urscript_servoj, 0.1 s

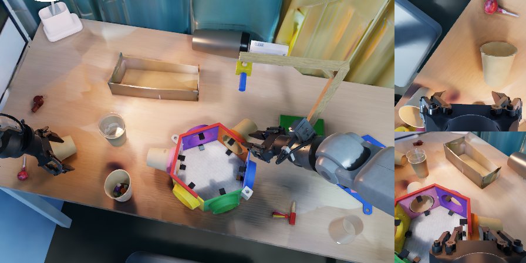R joints 34 44 -103 94 83 -9 -8, 540 -69 139, 34 57 -75, 86 -51 0, 32. L joints -55 -21 130 -91 119 -13 -28, 427 393 102, 21 -29 -93, 80 61 -1, 89. Camera 120 -13 1089, 40 7 -91, 18 -98 0
servoj([0.5940, 0.7747, -1.7973, 1.6475, 1.4540, -0.1548, -0.1480]) # right
rq_move(163) # right
servoj([-0.9642, -0.3676, 2.2684, -1.5964, 2.0710, -0.2194, -0.4906]) # left
rq_move(2) # left

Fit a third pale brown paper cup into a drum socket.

rq_move(165) # right
servoj([-0.9575, -0.3630, 2.2772, -1.5118, 2.0808, -0.1772, -0.5445]) # left
